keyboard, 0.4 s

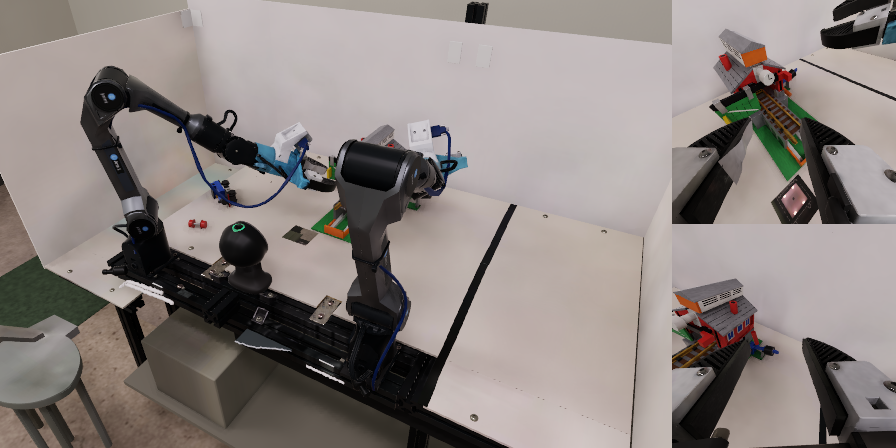R 214 502 966, 23 33 91, 95 -28 -14, 70. L -24 558 1001, 82 46 33, 35 5 -94, 61. Camera 840, 0 57 82, 100 0 0

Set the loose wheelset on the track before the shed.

L> a46 f18 s7 k11 q5 j6
